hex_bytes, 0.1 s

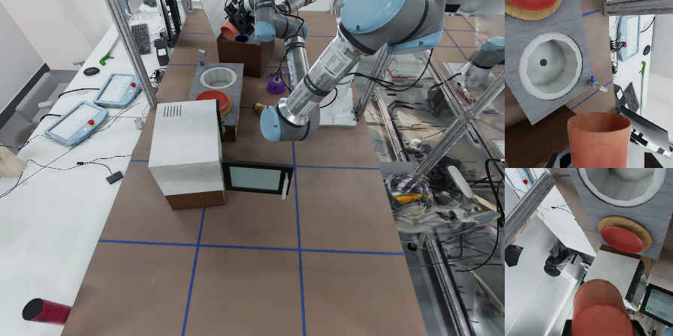R -78 601 1261, -50 31 -81, 82 46 -33, 64. L -86 595 1212, -48 68 55, -72 -66 20, 87. Camera 1014, 0 82 58, 100 0 0

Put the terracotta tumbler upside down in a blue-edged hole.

800800800800800800BB97FC8017E980080080000D
